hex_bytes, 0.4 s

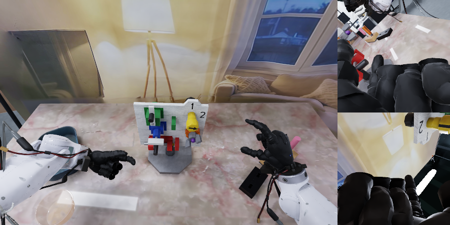R 245 453 353, -96 -2 27, -21 68 -70, 60, tips -33 -115 184, -29 -190 189, -18 -134 104, -4 -136 98, 14 -135 95. L -135 563 332, 90 -38 20, 40 91 -8, 35, tips 5 130 196, 7 177 185, 1 131 108, 14 131 99, 30 132 94. Camera 720, 0 71 71, 100 0 0

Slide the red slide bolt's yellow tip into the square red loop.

8008008008008008005D98008008008008008008008008008008008008008008007519E5974A786597549D3800800800800800800800800800800800800800800800
